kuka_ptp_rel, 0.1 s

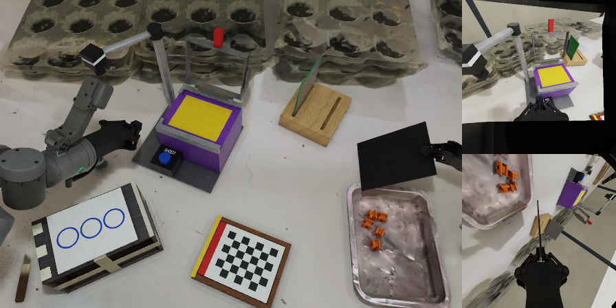R joints 12 95 -23 -93 -46 -44 -7, 460 -375 173, 58 54 -60, 6 72 70, 4. L joints -28 60 26 -109 -66 44 -3, 540 205 172, 73 -47 -50, -54 -84 0, 0. Camera 125 21 752, 51 -1 -86, -3 -100 0

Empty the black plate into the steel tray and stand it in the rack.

R: PTP_REL {A1 5.01, A2 -6.46, A3 0.81, A4 0.31, A5 1.09, A6 -2.21, A7 9.58}
R: GRIP(0.0)
